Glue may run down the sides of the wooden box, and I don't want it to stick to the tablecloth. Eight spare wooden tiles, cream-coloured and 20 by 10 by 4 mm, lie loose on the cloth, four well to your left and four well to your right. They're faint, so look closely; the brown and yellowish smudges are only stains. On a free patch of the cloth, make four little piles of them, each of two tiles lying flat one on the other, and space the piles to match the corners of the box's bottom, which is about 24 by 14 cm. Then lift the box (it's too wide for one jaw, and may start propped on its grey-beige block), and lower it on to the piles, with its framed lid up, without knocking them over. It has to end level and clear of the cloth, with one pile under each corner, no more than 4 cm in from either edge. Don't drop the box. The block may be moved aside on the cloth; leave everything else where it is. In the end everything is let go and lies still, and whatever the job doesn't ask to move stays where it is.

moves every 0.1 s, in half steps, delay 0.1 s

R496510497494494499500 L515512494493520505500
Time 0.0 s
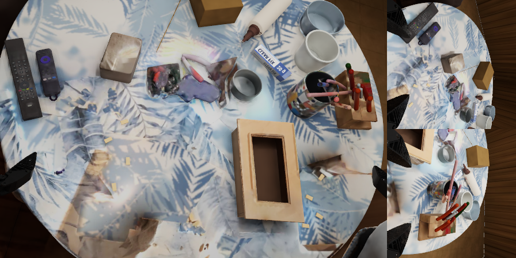C566 R649663301490559580599501512093e623652187 L454664304543558570586498449092e468643191

R491520493488488498500 L531524490487542510500
R485532490481480496500 L537534487484554514495
R480540488477474495500 L538538485482556516495e402450522
R480544486475472493489 L540538485484558520488e405446528
R480544484475472493489 L542538483486560520490
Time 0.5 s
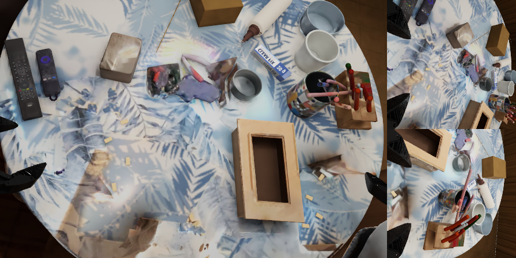C566 R646670299479571567596500529091e636648187 L463671301559571539556499417087e452635196

R480542486477472491483 L542538483489558522486
R480544486477472491488 L540538485491558521490
R480544484476472489485 L542538483493558523486e431444559
R482544484478472489489 L538538485495558523490e434438565
R480542484478472487485 L540538481495560525486
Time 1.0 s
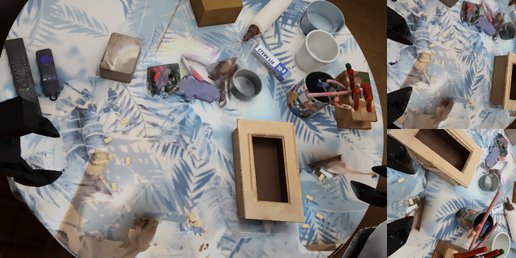C566 R641681295473585545586500552068e653640192 L474679298554584504507500400068e435624209

R480544484478472487489 L538538483499558524490
R482542486480472484485 L543534487503558522486
R484544486480472482489 L541534487505558522490
R484544486482472482485 L539534487507560521486e472444584
R484544486482472482490 L540534485509560521490e477438590
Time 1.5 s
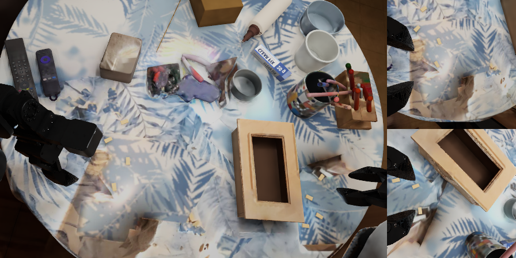C566 R637690292476594526572500569050e664632201 L482688295535593486463500407051e426614225

R486544488482472482485 L536536483513560521486
R489544489483472480489 L536536483514560518490
R491544491485472478488 L534538484514558516486
R489544489485472478493 L537538487516558514491
R493544491487472479495e492506547 L541542489517558510493
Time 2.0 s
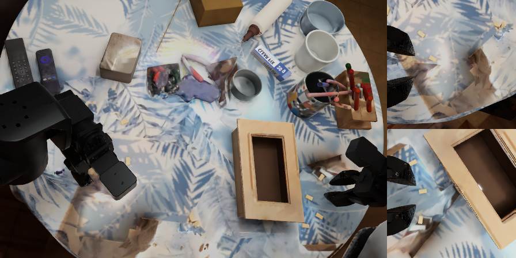C566 R633702289491599506552500586030e668627215 L491698292507599488418499443031e426608242

R495546493487472479500e485512542 L539542491519558508500
R493542493492484487500 L529548492515548506500
R496534497497494494500 L523552493512540502500
R500524500 L514546496508522501500
R500520498 L505538495502506500500
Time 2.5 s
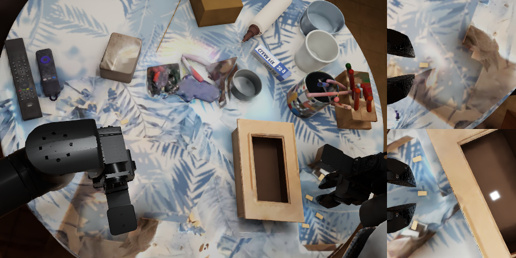C566 R633710289500600501541499591029e667629221 L497709291500600500403500477028e431619243

R498512498 L502520498
R498506498 L500506498
hold
hold
R498520496 L502518500
R497538494 L504534498
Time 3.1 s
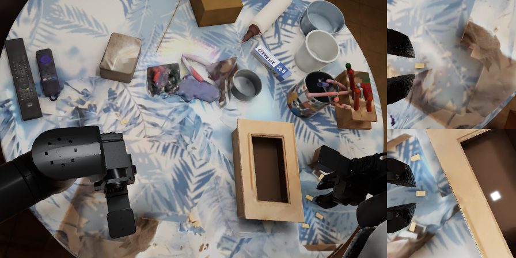C566 R633712289500600501541499591029e666630221 L497713290500600500402500478028e432621243

R499542490498502500500 L503536496
R501534494 L502530498
R500524498 L502522502
R500516498 L502516500
R500508500500502502472 L502508502500502500471
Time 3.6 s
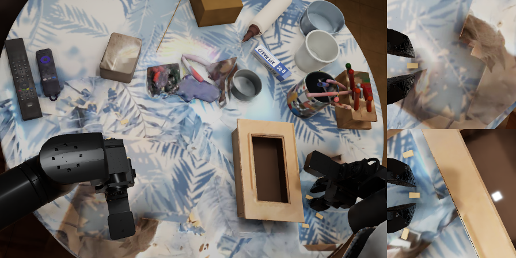C566 R633721288500600500541500591029e663633220 L497720290500600500402500478028e434625242

R500502500500502500472 L500502500500502500471
R500500500500500500481 L500500502500500500480
R500500500500500500493 L500500502500500500492
R500500500500500500493 L500500502500500500492
R502500500500500500493 L500500502500500500492
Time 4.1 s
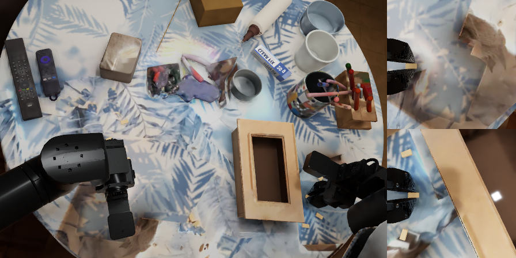C566 R633721288500600500541500591008e663633219 L497721290500600500402500479008e434625242

hold
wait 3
R500476500 L502490500
R500452500 L500480500
R493414507502490500493 L502468502500502500492
R487390510500482500493 L502462502502504500492
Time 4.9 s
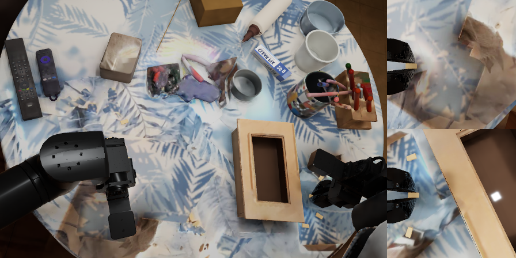C566 R632715287500600499541501591008e665631221 L498718290500600499402500479008e434625243

R461384527502470500493 L524462495502508500492
R437388540504462500493 L539464487500510500492
R406416550502460500493 L558478481500512498492
R389440560502460500493 L564490480502514498492
R379468562502460500493e448494611 L568496477502514498492
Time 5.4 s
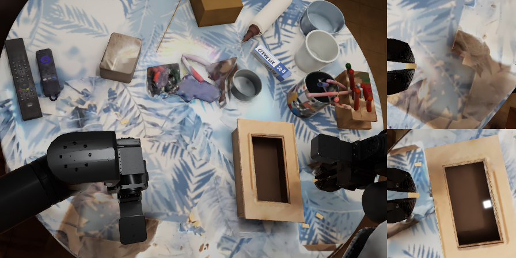C566 R615689296500600499510501599008e664623237 L507711286499600500401499488008e437628244

R379484566502460500493e439488608 L568498477500514498492
R379492564502460500493 L567498475500514498492
R377496564502460500493 L568498477500512500492
R377502562500462500493 L566502478500512500492
R379506564500462500493e410474584 L568504477500514498492e539526519
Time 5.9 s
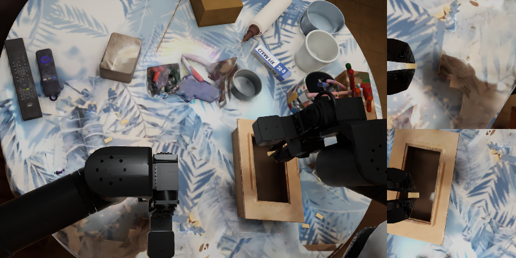C566 R587687310500600500479500598008e649623258 L521711281499600500400499498008e446637245

R383526561500462498493e411472574 L556514479500512498492e531518520
R391540562501462496493 L544524484502510500492
R411576547500466498493 L529530488
R430600537500468500493 L517528492
R464612519500484498493 L506524497e503498510
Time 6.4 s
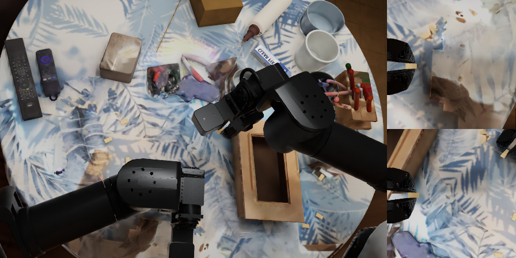C566 R558701326499600501445499583008e625622272 L532716277500600500400500506008e453642248

R482610504 L502520500e500494512
R498584496 L498516502
R501556494 L498514502
R500530498 L498510502
R500520498 L500508500
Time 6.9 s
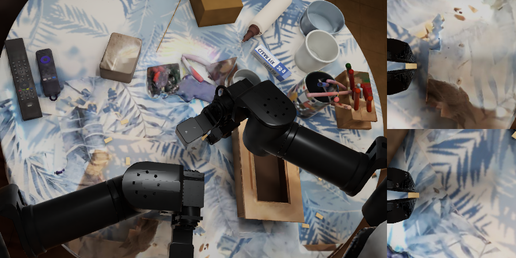C566 R556719326500600501444499583008e616627271 L532720277500600500400500506008e454642249

R498510498500498500514 L500504500500500500514
R498504498498498500513 L500502500500500498512
R498502498500500500511 L500500500500500498510
hold
hold
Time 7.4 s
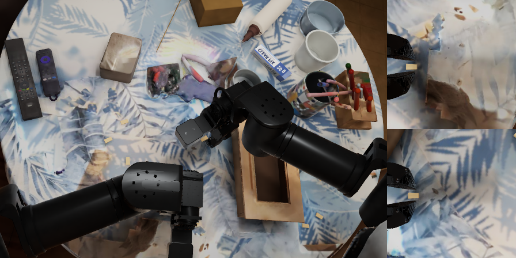C566 R556721326500600500444500583019e615627271 L533720277500600500400500506018e454642249

hold
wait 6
R500478500 L500490500
R500454500 L500478500
R504416501500504500500 L489466505
R508390503500508500500 L477460509500502500500
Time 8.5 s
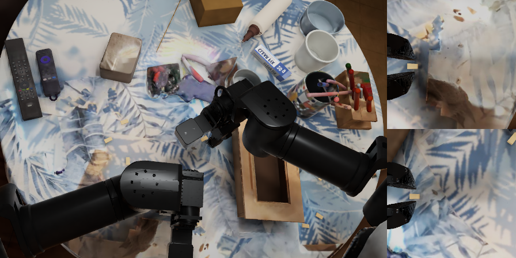C566 R556715325500600500444500583020e618626271 L532718276501600499400501507019e452641250

R527380491502518502500 L454472516502514502500
R548382478502530502500 L436484522502526502500
R577420456500534500500 L427492529502530502500e452438532
R594454444502532502500 L426496540502530502500e460442531
R610486432500534500500e604482459 L427500547502532502500
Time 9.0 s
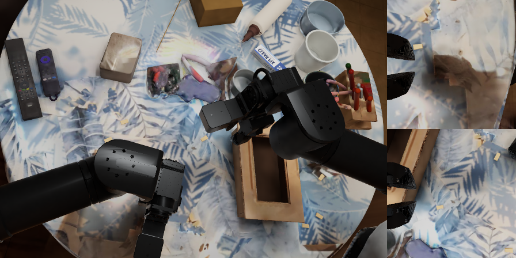C566 R568691319500600501464500593020e633620270 L520712280501600499403501525019e444632254

R612496427498534500500e601478453 L434502553502530502500
R614496429500532500505 L440498564502530504506
R614498429500532500505 L446498567502530502506
R612502427498534500506 L453498572502530502506
R610500430500534500500 L457498574502530502500
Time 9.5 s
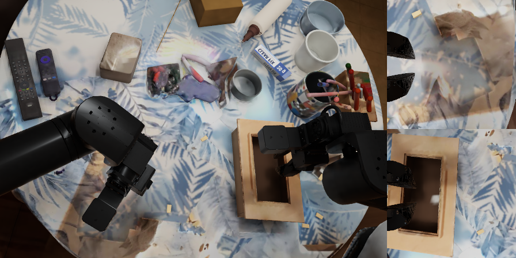C566 R597690301500600500495500600024e657618255 L505713292500600499415501553024e441624261

R612504429500534500500 L468498579502530500500
R612510429500534500500 L470496578502528500500
R612524429498536500500 L472494578502528500500
R610534428498536500500 L473494576502530500500e509466541
R597560435498536500500 L480494567502528500500e499448542
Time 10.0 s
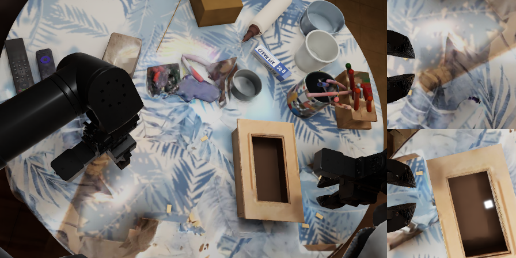C566 R625693284500600501525499597027e673616230 L496713309500600499432501574026e446621270

R586580443498536500500 L475496560504528501500
R552588461498530500500 L477502543502520502500
R529584478498526500500 L484506530500514502500
R503564492498514502500 L490510519500506500500
R501544496 L496512513e501482512
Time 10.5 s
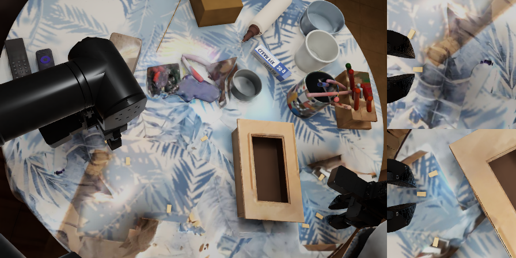C566 R639713275500600500549500587027e674620213 L491714320500600499447501585026e446612277

R500520500 L497508506e501486510
R502506498 L493502509
R500500502 L497500506
L500498504
L501498506
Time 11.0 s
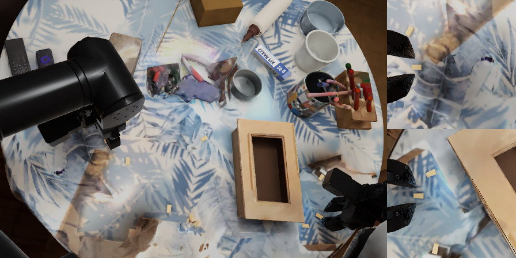C566 R639716275500600500550500587027e672622212 L491715321500600499447501585026e446611278

L501498506
L500500504
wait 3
R500512500 L500510500500502500500
R500522500500502500500 L500522500500506500500
R500524498 L500524496
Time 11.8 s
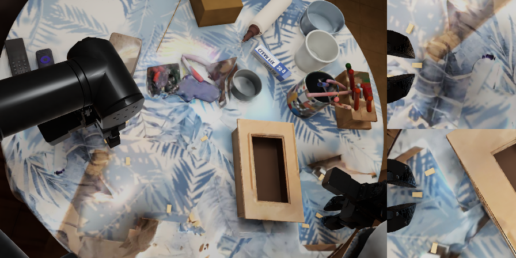C566 R639718275500600500550500587027e672623213 L491717322500600500448500585026e446611278

R500520498 L500520496
R502516498 L502514498
R502512498 L501514494
R500506498500500500474 L501508496500500500474
R500504498500500500474 L501504496500500500474e501492506
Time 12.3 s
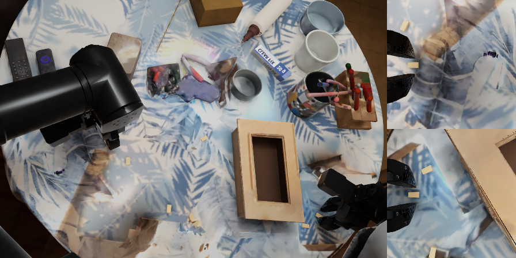C566 R639721275500600500551500586019e671625212 L490720322500600500449500586019e447612278

R500502498500500500482 L501502496500500500482e501492506
R500502496 L500500498500500500492
R500502496 L498500498500500502492
L498500498500500502492
hold
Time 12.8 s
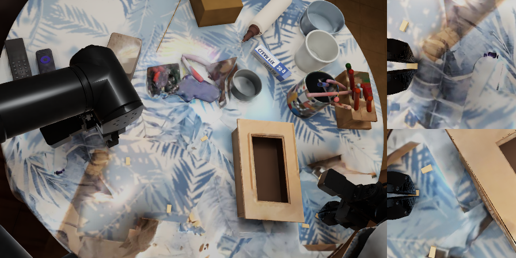C566 R639721275500600501551499586000e671625212 L491720321500600501449499586008e447611279

hold
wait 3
R500500498498500500528
R500500498500500500528
R500500500500500500524
R500502498500500500509
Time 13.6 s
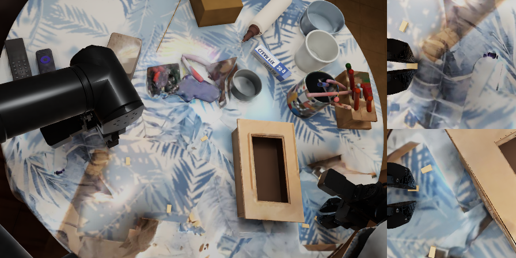C566 R639721275500600501551500586023e671625212 L491720321500600500449499586008e447611279

hold
R502498504
R502498504
hold
R502486502
R500472502
R500468504
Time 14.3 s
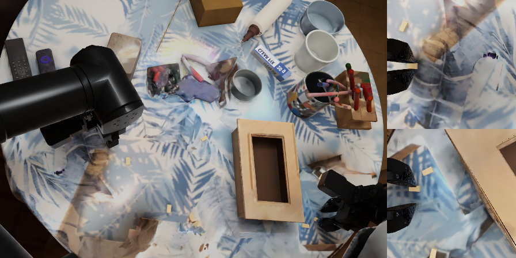C566 R639720274500600500551500586028e671624212 L491720321500600500449499586008e447611279

R501472508
R501484506
R501492506
R500496504
R500496504
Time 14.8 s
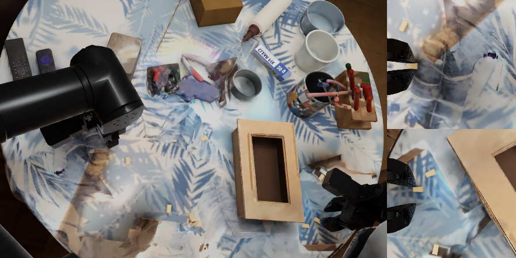C566 R639716275500600500550500586028e672622212 L491720321500600500449499586008e447611279

R500496504
R500496504
R500498504
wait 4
R495510491500498500500
R490520483500496500500
R490526481
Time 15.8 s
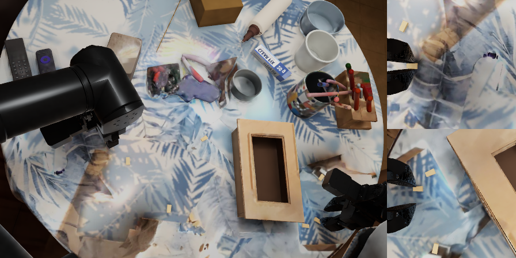C566 R639717274500600501550499587028e672623212 L491720321500600500449499586008e447611279

R490528487
R495522493
R497516494
R498510498500498500472
R498506498498498500472
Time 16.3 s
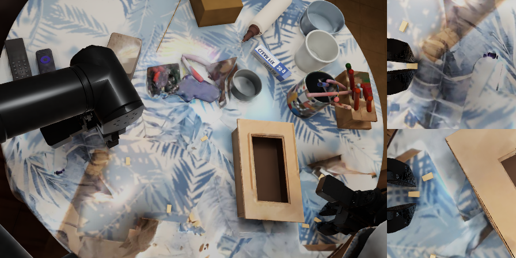C566 R638721272500600501549500587020e671624210 L491720321500600500449499586008e447611279

R498504498500500500481
R498502500500500500493
R498502500500500500493
R498502500500500500493
hold
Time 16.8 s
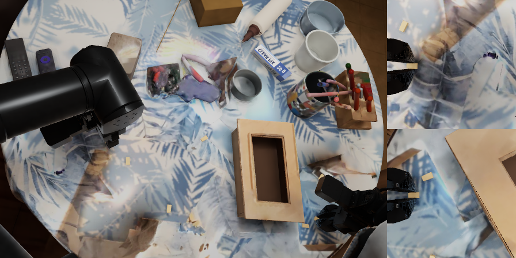C566 R638721272500600500549500587008e671624211 L491720321500600500449499586008e447611279

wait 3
R498480498 L500490500
R498456498 L500480500
R492418503500486500493 L503466506500496498492
R487394508502476500493 L505456509502490500492
R455390512504462500493 L526458515502482500492
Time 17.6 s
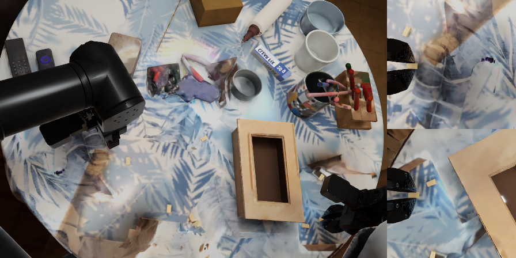C566 R636711271500600499544501590008e673620213 L491716320500600499447501585008e447610279

R425398509502452500493 L548464514502478498492e527502523
R396424509500446500493 L566482514502474498492e540510529
R385444513502446500493 L563490520502474500492
R370466510500446500493e454532601 L569498518500474500492
R370478510502446500493e441534606 L568500516500472500492
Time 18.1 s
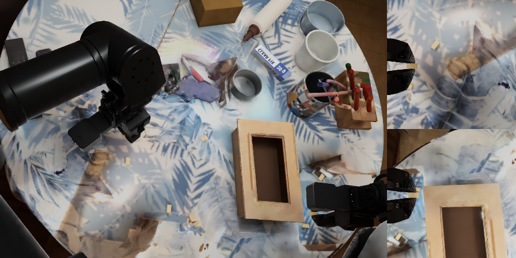C566 R610690274500600500498500600008e671616232 L506710322499600500429500571008e455613284

R368494509500446500493 L570502513500472498492
R372496510500448500493 L566502512500472500492e537504520
R373498512500448500493 L566504510500472500492e536504518
R373498512502448500493e408498600 L562502512502474502492
R376518512502448500493e408494588 L560512511500476500492
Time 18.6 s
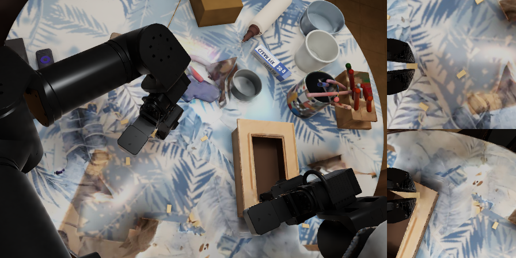C566 R577690275499600499453500588008e653623255 L523710325500600500414500551008e465617288

R383534515502448498493 L555524507500478500492
R416574509500454498493 L535532504500486500492
R442604507500458500493 L520532501
R480614499498480498493 L506528503
R492602499 L502524502
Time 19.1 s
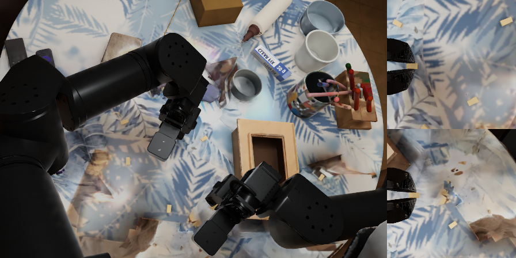C566 R556709278499600501424499565008e637626264 L532717326501600500410500543008e472621289

R501572496 L500518502
R503548496 L498514502
R500528498 L500510502
R502520498 L498510502
R500508498500500500514 L498506502500500500514
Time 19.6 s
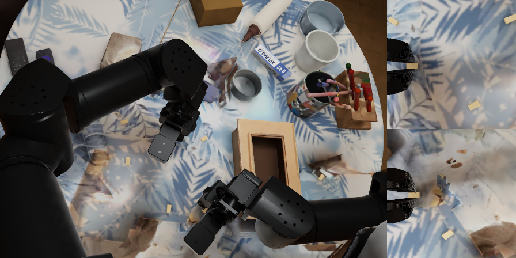C566 R556720278500600500424499565008e634631262 L532720326500600500410500543008e473622289

R502502500500500498513 L498504502500500502512
R500500500500500500511 L498502502500500502510
hold
hold
hold
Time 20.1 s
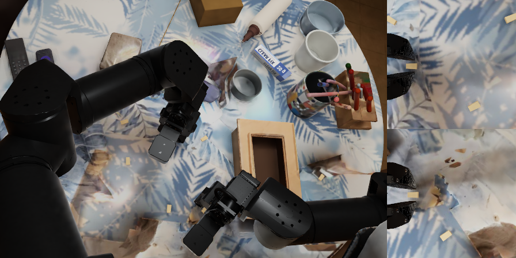C566 R556721277500600500424500565020e634631262 L532721326500600500410500543019e474622289

hold
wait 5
R500478500 L500494500
R500458500 L500486500
R503422506 L500478500
R507398505 L498476500
